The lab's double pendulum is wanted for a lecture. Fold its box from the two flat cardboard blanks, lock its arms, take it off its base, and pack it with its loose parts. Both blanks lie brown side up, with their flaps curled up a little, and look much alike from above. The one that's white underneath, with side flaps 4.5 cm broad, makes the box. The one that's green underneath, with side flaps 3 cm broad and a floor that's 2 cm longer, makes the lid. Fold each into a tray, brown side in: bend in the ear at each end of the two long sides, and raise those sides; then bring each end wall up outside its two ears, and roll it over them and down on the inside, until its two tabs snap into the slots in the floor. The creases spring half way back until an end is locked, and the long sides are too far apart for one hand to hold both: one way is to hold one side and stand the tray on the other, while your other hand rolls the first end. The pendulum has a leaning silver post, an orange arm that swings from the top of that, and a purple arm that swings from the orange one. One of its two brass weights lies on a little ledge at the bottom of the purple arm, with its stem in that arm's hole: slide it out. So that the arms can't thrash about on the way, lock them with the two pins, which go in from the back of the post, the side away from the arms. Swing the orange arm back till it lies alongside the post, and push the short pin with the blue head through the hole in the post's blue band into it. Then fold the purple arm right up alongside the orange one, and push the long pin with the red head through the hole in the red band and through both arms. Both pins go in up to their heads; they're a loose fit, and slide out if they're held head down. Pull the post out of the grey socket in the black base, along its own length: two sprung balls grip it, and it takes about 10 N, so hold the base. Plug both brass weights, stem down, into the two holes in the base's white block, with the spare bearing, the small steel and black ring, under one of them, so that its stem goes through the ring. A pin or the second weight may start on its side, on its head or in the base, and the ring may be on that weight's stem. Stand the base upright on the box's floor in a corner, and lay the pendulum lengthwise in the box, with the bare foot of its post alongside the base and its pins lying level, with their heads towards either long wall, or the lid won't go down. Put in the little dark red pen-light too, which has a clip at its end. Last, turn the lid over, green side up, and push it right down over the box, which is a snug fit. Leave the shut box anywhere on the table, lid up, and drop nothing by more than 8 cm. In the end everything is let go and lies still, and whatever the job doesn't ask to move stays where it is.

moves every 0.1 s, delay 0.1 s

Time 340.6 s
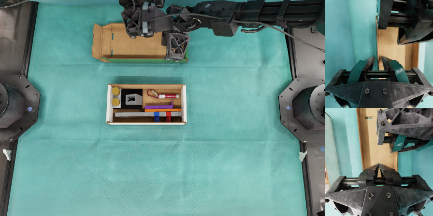C579 R502670336460591514502485599000 L494670353543590500498501400024

R501509493 L485467501
R501508493 L473478500
R503509494 L463487499499499502500
R502508494 L463493497
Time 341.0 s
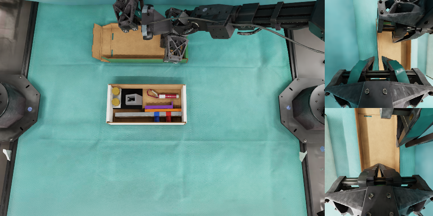C579 R501671336459590515502485599000 L487661353543590501497502400024

R503511493 L461494498
R505514492 L458496496499500502500
R505515492 L462496496
R506516491499499497500 L461497497499499503500
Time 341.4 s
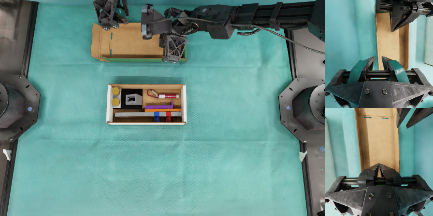C579 R500671337457589515503484599000 L474658353542591501497502400024

R507515491499499496500 L462497496
R508514491498499496500 L463499496498500502500
R508514490498499496500 L474501497
R509515490498499496500 L478502496498499502500
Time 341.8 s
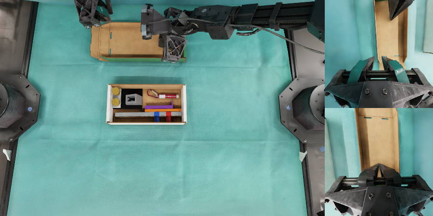C579 R500671337457589516503484599000 L463657353540592501497502400024

R509514491498499496500 L480502495
R508514490498499496500 L480502495
R508514491498499496500 L481502497
R508514491498499496500 L485502497
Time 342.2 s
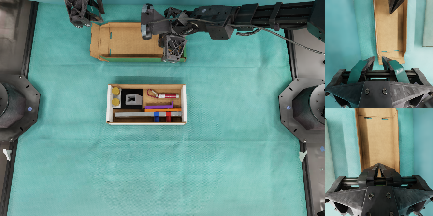C579 R499671337457589516503484599000 L458656352539592501496503400024

R509515490498499495500 L487503497
R509514491498499496500 L488504496498500502500
R509514491498499496500 L488503496
R509514491498499496500 L488503496
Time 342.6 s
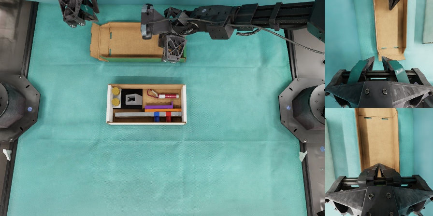C579 R499671337457589516503484599000 L454655352539592501496503400024

R509514491498499496500 L490504497
R509514491498499496500 L493504497
R507514490498499496500 L496505497
R508514490498499496500 L497505496
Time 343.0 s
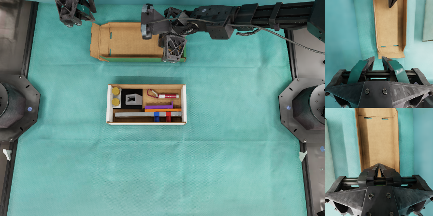C579 R499671337457589516503484599000 L453655352538592501496503400024

R508515490498499496500 L496505497
R508513490498499496500 L496505497
R509514491498499496500 L497504497
R509515490498499495500 L498503499
R508515490498499495500 L500502499
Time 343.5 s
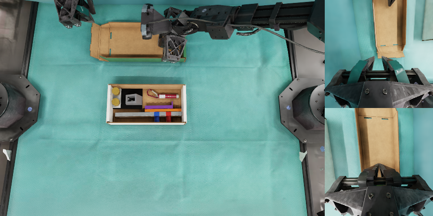C579 R499671337457589516503484599000 L452656351538593500496502400024

R508515490498499496500
R509514491498499496500
R509514491498499496500
R509515491498499495500
R508514490498499496500
R509515491498499496500
R509515490498499495500
R509514491498499496500
R508514491498499496500
R509515491498499496500
R509515490498499496500
R508514490498499496500 L509509509500497500476
R508514490498499496500 L519519519500495500476
R509514491498499496500 L518520518501496500489
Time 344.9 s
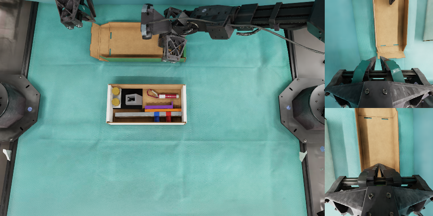C579 R499671337456589516503484599000 L454660353537593500499500400000

R509514491498499495500 L512518511
R509514491498499495500 L506516506
R509515491498499495500 L504517504
R509514491498499496500 L505510495
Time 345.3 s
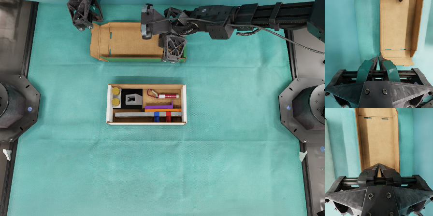C579 R499671337457589516503484599000 L456667356537593501502501400000

R509514491498499496500 L505505487
R509514491498499496500 L507501482
R509514490498499496500 L509497482
R509515491498499495500 L507494489
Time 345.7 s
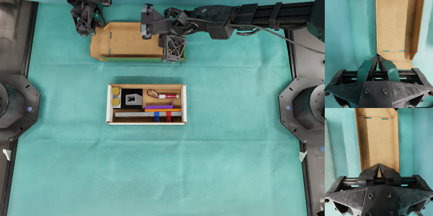C579 R499671337457589516503484599000 L458670351536593500501500400000

R509514490498499495500 L505493495
R509515491498499495500 L500481500501499499500
R509515490498499495500 L497469501500498499500
R509514491498499496500 L497470492496485499500
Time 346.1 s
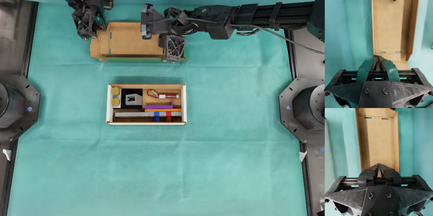C579 R499671337457589516503484599000 L458668349536593499502499400000

R509514490498499496500 L499478485492473499500
R509515491498499496500 L500486478490466499500
R508514491498499496500 L501492472488465500500
R509515490498499495500 L500494471488464500500
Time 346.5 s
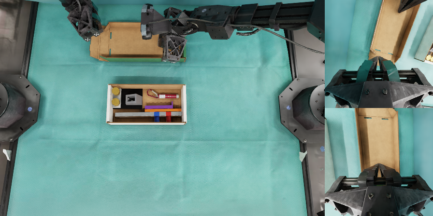C579 R499671337457589516503484599000 L457663342536593501542484411000

R508514491498499496500 L500495472488464500500
R509514491498499496500 L500494472488465500500
R509513491498499496500 L500495472488465501500
R509515491498499496500 L500495472488465501500
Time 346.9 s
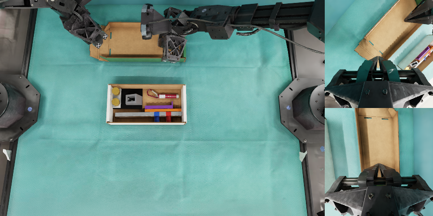C579 R499671337457589516503484599000 L457662331535594501579471445000

R509515491498499496500 L500497471488465500500
R508514490498499496500 L500496472488465500500
R509514491498500496500 L500497472488465500500
R509514491498500496500 L499505483493479500500
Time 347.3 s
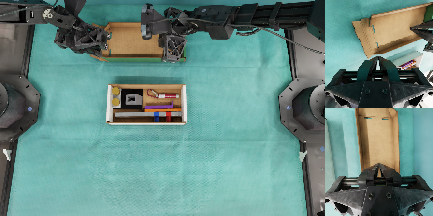C579 R499671337456589516503484599000 L457662321534594500594466494000

R509514491498499496500 L499513492498493500500
R509514491498499495500 L499518500
R509514491498499496500 L499521501
R509515491498499496500 L500515506
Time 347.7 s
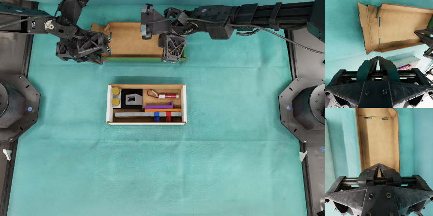C579 R499671337456589516503484599000 L457666319535594500594465502000

R509515491498499496500 L502508512
R508514491498499496500 L504503518
R509514491498500496500 L508499521
R508514490498499496500 L507498515
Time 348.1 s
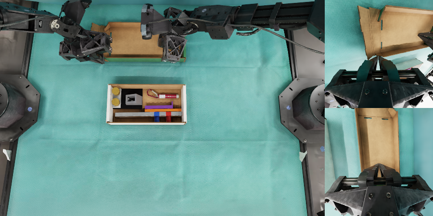C579 R499671337456589516503484599000 L458669322533594500594467502000

R509514491498499495500 L505497510
R509514491498499495500 L501487505
R509514491498499496500 L499476503
R509514490498499496500 L490473511499503495500
